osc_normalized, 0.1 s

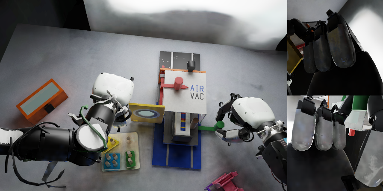R 415 -147 51, -12 86 -49, -99 -13 0, 21, tips 46 95 67, 50 47 71, 28 75 5, 41 72 -10, 52 72 -28. L 381 129 93, 6 -49 -87, 99 12 0, 19, tips 36 -93 72, 37 -48 74, 22 -73 10, 36 -72 -4, 50 -71 -18. Camera 163 20 731, 40 9 -91, 21 -98 0

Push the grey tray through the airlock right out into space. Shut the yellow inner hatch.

[0.090, 0.012, -0.001, 0.000, 0.000, 0.000, 0.99, 0.000, 0.000, 0.000, 0.000, 0.000, 0.000, 0.000, 0.000, 0.000, 0.000, 0.000, 0.000, 0.000, 0.000, 0.000, 0.000, 0.000, 0.000, 0.000, 0.000, 0.000, 1.00, 0.000, 0.000, 0.000, 0.000, 0.000, 0.000, 0.000, 0.000, 0.000, 0.000, 0.000, 0.000, 0.000, 0.000, 0.000]
